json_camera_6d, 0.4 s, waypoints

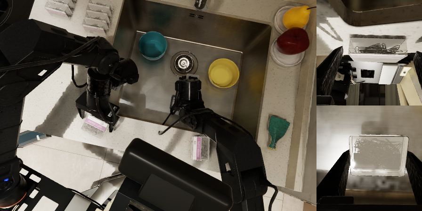R 100 -20 841, 7 -25 97, 98 17 -2, 66. L -179 49 667, -24 64 73, 90 42 -7, 88. Camera 903, 0 -16 -99
{"right": {"position": [0.100, -0.020, 0.841], "rotation": [0.162, -0.953, -0.256, 0.985, 0.173, -0.022], "gripper": 0.066}, "left": {"position": [-0.179, 0.049, 0.667], "rotation": [0.358, -0.644, 0.676, 0.902, 0.425, -0.073], "gripper": 0.088}}

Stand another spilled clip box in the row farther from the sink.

{"right": {"position": [0.100, -0.020, 0.841], "rotation": [0.162, -0.953, -0.256, 0.985, 0.173, -0.022], "gripper": 0.055}, "left": {"position": [-0.180, 0.052, 0.672], "rotation": [0.357, -0.641, 0.679, 0.902, 0.426, -0.072], "gripper": 0.054}}
